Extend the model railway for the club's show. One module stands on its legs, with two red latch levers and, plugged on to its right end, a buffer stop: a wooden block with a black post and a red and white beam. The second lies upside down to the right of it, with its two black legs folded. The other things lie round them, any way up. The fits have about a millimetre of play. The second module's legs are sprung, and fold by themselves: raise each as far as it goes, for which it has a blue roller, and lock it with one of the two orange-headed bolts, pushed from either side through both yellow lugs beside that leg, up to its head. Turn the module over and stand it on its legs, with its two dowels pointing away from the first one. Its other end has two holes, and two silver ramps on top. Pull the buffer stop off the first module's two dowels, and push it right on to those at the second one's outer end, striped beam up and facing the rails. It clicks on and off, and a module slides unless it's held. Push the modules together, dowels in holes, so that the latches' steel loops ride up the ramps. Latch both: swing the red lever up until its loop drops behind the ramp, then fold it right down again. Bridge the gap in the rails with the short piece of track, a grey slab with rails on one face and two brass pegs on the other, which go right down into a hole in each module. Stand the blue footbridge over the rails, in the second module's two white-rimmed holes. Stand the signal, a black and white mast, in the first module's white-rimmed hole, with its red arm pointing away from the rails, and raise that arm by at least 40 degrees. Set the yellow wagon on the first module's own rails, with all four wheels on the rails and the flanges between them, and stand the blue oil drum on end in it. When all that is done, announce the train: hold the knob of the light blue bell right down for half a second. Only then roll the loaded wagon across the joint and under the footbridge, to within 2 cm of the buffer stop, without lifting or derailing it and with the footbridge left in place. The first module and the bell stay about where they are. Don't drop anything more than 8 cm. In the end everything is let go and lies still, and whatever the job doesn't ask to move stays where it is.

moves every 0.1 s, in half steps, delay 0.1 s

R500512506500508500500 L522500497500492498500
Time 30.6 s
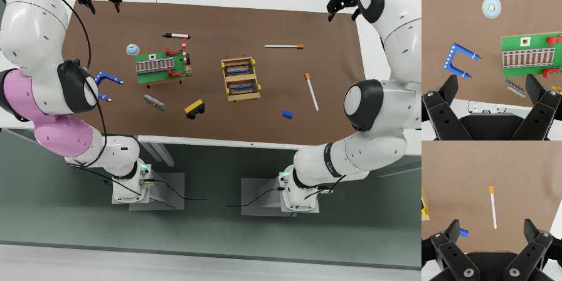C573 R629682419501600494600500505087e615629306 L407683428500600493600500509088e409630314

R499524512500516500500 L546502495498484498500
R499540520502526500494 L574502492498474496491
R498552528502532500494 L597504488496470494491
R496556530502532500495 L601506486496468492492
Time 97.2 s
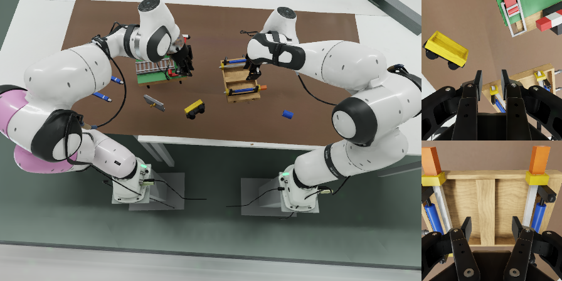C573 R548745402477597496514500401059e605629305 L484723391528596498526495596028e406628293

R476524509502500506500 L402456500506522504500
R480512505502498506500 L420460499506516504500
R482502503 L418458497506516504500
R486494501 L414458495506520504500
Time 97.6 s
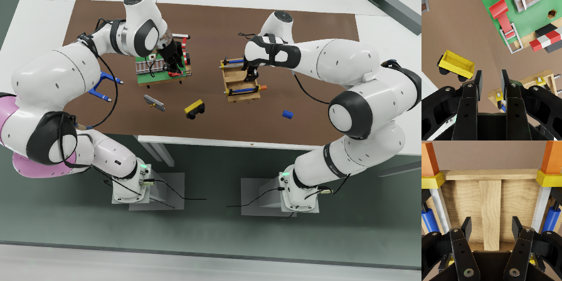C573 R547750403476597496513499401059e604630309 L473720393527596497534494594028e403629290

R486488501 L402456496506522506500
R486486501 L422460494504518504500
R486486501 L418458497504516504500
R490486499 L416458497504518504500
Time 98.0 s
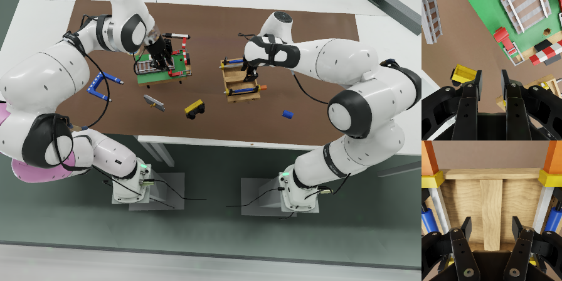C573 R546750403476597496514500401059e604630310 L462718394525597496541493591028e400629287

R496490498 L402456500506522506500
R500492498 L422458500504518504500
R502494498 L420454501504518504500e488508469
R504494496 L416450503504518504500e490506473
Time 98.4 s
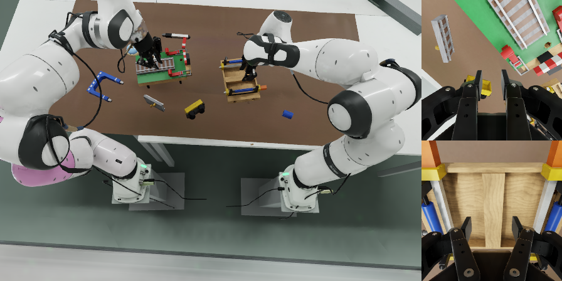C573 R545749404474597497514500401059e604630310 L451716394523597495549493587028e398630285

R504496496 L402448506506522506500
R504496496 L422452504504516504500
R504496496 L420452503504516504500
R504496496 L416452503504518506500
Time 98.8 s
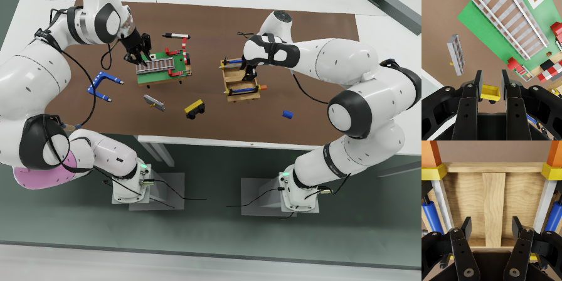C573 R545749404474597497514501401059e604630309 L440713396522597495555492583028e397630283

R504498496 L402450504506522506500
R504500494 L422454500504516504500
R504502494 L418452501504516504500
R504504494 L414452501504518506500
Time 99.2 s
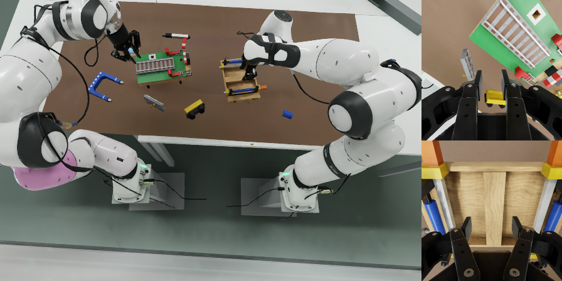C573 R545748404474597497514501401059e604630309 L429711398520598495562491578028e396630283

R504502496 L402450504504522506500
L420454501504516506500
L420456501504516506500
L426458500502516506500
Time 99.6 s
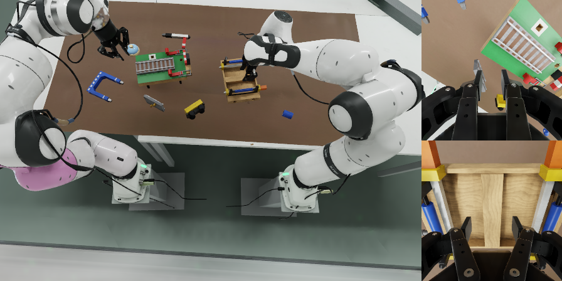C573 R545748403475597497514501401059e604630309 L418708399518598495568491573028e395631283

L426458500502516506500
L430458500502514504500
L440462499502512504500
L448466499500510506500
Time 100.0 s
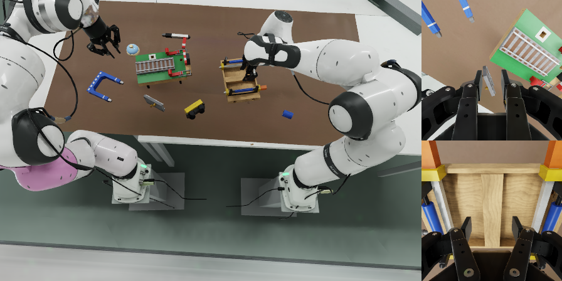C573 R545748403475597497514501401059e604630309 L409706400517598495573490568028e394631283

L454468499500508506500e504498502
L458470500500508506500
L460472500500506506500
L462472500498506506500
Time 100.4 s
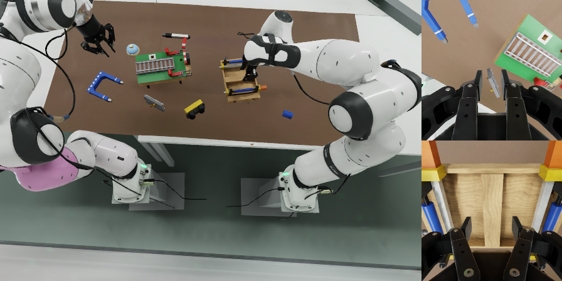C573 R545748403475597497514501401059e604630309 L405704400517598496575490565028e394631283

L462474500498506506500
L462474502498506506500
L466474502498506506500
L472476500498504504500
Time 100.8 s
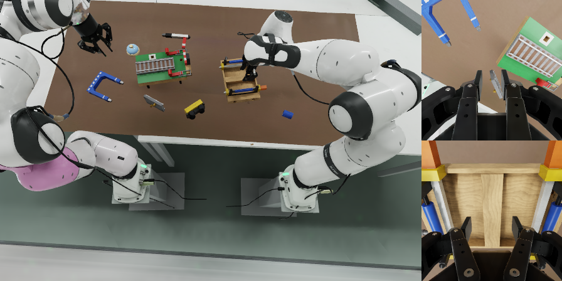C573 R545748403475597497514501401059e604630309 L403704400516599496576490564028e395631283

L476476499498504504500
L478478499
L478478499
L478478497
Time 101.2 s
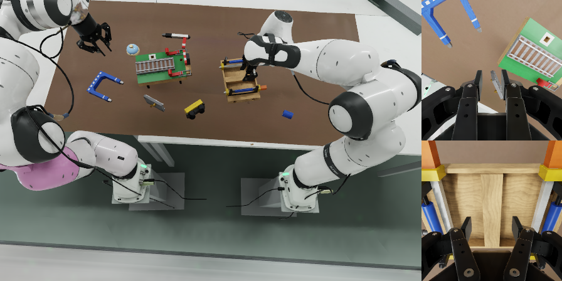C573 R545748403475597497514501401059e604630309 L402703400516599496577490563028e395631283

L482480499
L488486501
L496494500
hold
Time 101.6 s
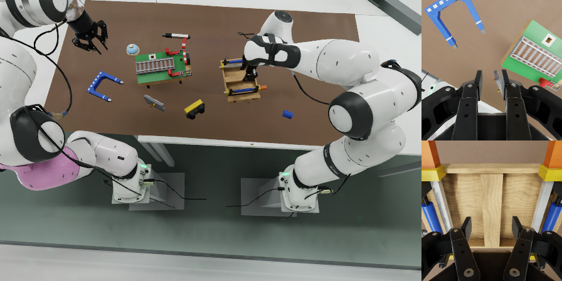C573 R545748403475597497514501401059e604630309 L399700400515599495578491562028e395631283

hold
hold
hold
hold
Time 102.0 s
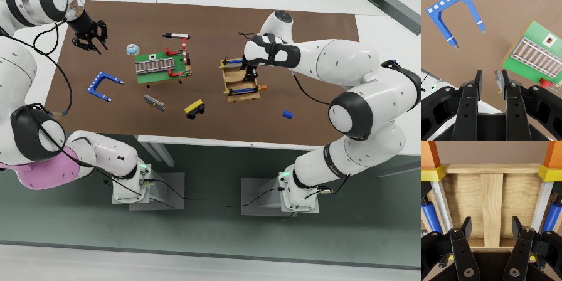C573 R545748403475597497514501401059e604630309 L399701400514599495578492562028e395631284

hold
R496514500
R492526500
R490532501
R488538503
R486540507
R487540511
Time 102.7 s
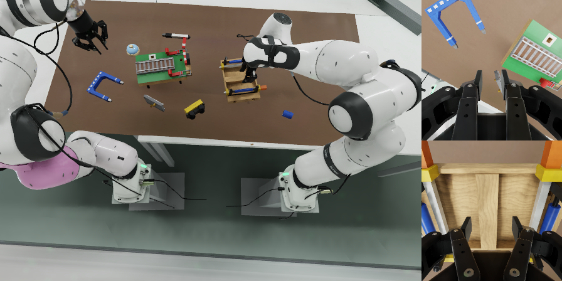C573 R545750402475597496514500401059e604630309 L399701400514599495578492562028e395631284

R487540513
R485540513
R485540513
R485536513
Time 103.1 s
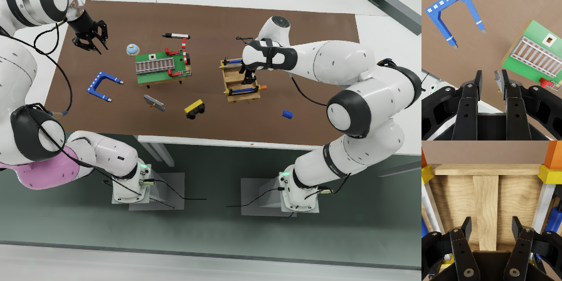C573 R544753401475597496514500401059e603630310 L399701400514599495578492562028e395631284

R487530513
R489524513
R489520513
R489518513
